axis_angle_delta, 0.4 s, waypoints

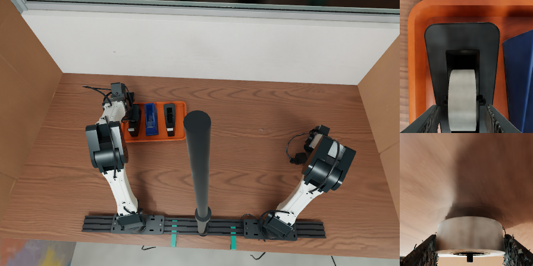R 256 -506 26, -20 -49 -85, 94 -35 -1, 49. L 478 354 74, 39 5 -92, 8 -100 -2, 37. Camera -107 17 1025, 47 1 -88, 4 -100 1

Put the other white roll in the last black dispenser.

right position: 0.2 0.0 1.7; rotation: -0.28 -0.96 0.00 0.5; gripper: 0.6
left position: -0.2 0.0 0.6; rotation: 0.22 -0.98 -0.01 0.1; gripper: 3.8
